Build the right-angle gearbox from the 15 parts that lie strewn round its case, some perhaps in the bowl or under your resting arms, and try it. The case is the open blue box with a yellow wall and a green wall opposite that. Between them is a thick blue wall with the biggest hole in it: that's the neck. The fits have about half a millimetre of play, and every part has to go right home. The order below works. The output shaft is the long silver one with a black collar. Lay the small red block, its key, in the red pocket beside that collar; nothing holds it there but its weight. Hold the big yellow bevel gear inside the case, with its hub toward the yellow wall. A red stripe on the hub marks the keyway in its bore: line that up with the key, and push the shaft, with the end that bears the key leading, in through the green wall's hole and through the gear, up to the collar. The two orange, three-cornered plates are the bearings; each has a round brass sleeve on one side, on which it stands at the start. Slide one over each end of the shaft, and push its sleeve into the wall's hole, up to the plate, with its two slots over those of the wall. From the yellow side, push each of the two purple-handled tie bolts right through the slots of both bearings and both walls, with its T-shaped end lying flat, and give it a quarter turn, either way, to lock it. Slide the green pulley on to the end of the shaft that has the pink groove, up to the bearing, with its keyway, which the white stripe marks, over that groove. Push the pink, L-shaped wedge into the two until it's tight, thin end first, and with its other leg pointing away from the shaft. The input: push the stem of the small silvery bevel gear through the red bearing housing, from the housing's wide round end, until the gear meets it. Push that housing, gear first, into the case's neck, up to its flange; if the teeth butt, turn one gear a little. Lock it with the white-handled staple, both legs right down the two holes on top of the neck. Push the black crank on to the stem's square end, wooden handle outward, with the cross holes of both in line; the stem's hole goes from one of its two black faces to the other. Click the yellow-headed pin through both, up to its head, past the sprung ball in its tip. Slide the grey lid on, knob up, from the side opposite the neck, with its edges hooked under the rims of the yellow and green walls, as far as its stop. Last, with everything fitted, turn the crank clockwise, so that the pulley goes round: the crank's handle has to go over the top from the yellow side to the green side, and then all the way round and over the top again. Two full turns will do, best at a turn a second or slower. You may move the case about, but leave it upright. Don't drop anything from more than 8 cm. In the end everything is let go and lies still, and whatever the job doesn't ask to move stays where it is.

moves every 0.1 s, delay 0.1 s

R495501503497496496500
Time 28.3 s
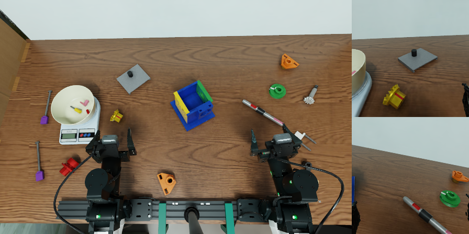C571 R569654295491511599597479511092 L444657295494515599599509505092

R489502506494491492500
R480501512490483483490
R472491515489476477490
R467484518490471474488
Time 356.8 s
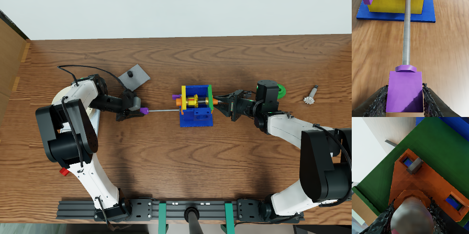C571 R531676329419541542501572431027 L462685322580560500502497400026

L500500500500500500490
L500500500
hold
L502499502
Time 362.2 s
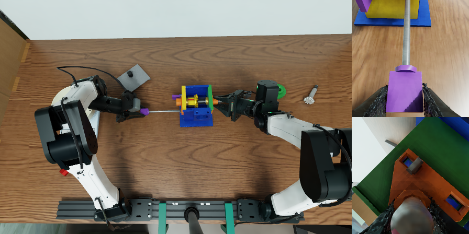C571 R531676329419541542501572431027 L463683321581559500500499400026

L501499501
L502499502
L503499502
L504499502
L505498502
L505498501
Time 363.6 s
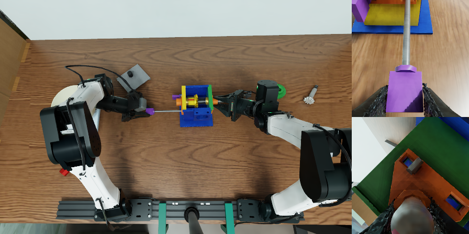C571 R531676329419541542501572431027 L469683321581559499500499400026

L507499501
L507499500
L507499500
L507499501
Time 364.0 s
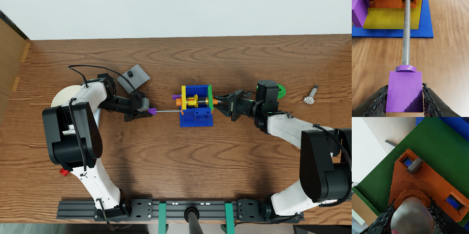C571 R531676329419541542501572431027 L471683321581559499500499400026

L507498501
L507499501
L507499500
L507498500
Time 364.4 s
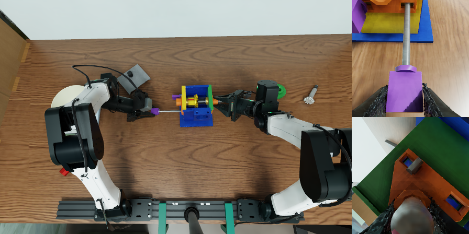C571 R531676329419541542501572431027 L474683321581559499500499400026

L508498501
L507498501
L507498501
L507499501
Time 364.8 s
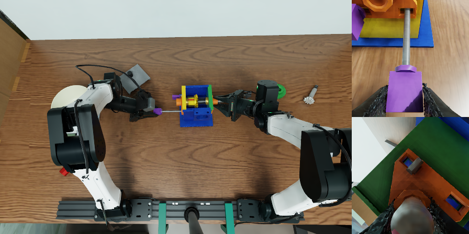C571 R531676329419541542501572431027 L476683321581559499500498400026

L507499501
L508498501
L508498501
L507498501
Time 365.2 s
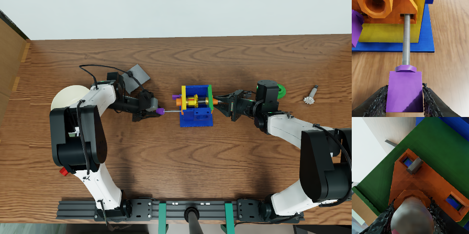C571 R531676329419541542501572431027 L479683321581559499500499400026

L507498501
L507498501
L507498501
L507498501
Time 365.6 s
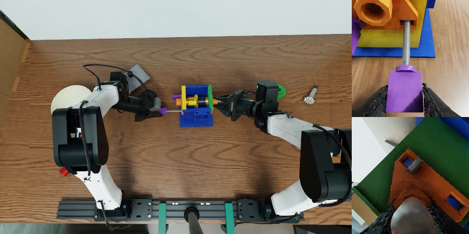C571 R531676329419541542501572431027 L482683321581559499500498400026

L508498501
L507498501
L507498501
L508498501
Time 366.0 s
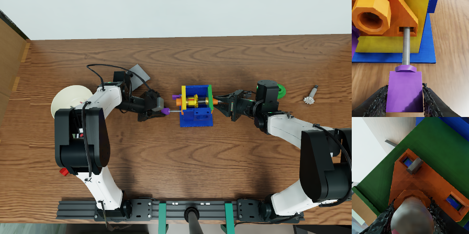C571 R531676329419541542501572431027 L484683321581559499500498400026

L507498501
L507498501
L507498501
L507498501
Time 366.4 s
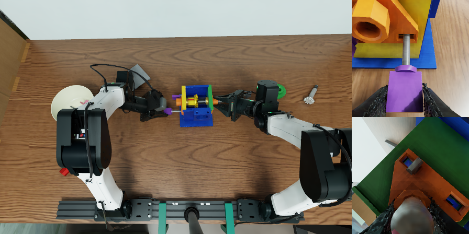C571 R531676329419541542501572431027 L487683321581559499500498400026

L507498501
L508498502
L507498502
L507498501
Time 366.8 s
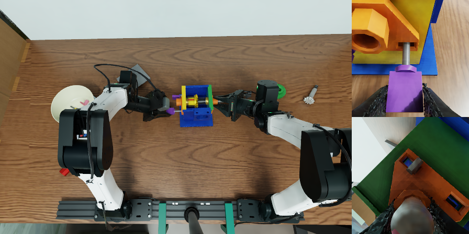C571 R531676329419541542501572431027 L489683321581559499500498400026

L507498501
L508498501
L509498501
L509498501
